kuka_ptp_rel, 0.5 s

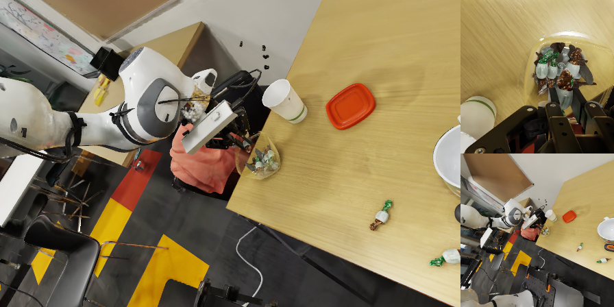R joints -3 22 6 -125 -5 148 -32, 562 28 113, 0 0 -100, -60 80 0, 19. Camera 229 -514 604, 37 71 -60, 26 -70 -67

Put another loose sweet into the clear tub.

PTP_REL {A1 0.36, A2 1.29, A3 -0.45, A4 0.30, A5 -0.01, A6 1.09, A7 -0.03}
GRIP(0.1)
